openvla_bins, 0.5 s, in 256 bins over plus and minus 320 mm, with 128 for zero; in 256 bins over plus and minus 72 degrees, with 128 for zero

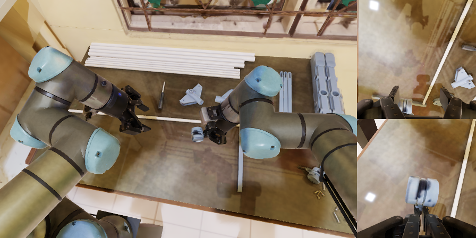R 96 51 731, -31 43 85, -22 -90 37, 6. L -100 0 660, 52 34 78, -9 -89 44, 65. Camera 811, -9 -44 -89

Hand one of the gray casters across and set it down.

94 127 131 127 129 139 0 136 134 135 129 132 138 191
